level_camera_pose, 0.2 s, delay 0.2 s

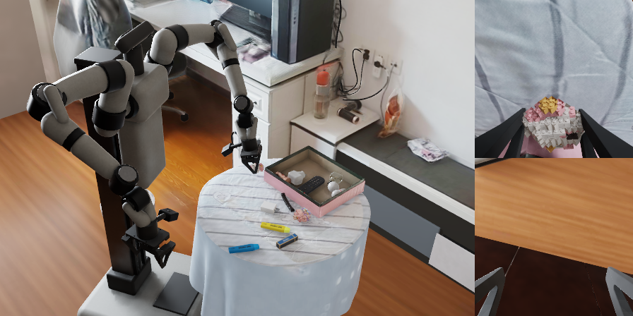R -238 1070 1084, -1 100 0, 84 1 -54, 89. L 68 1204 1696, 21 98 -5, 16 1 99, 47. Camera 1249, 0 56 83, 100 0 0
R441767521499600500584501446089 L517801674521598495516501599047

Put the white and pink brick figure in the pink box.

L518788675521598496516500599041
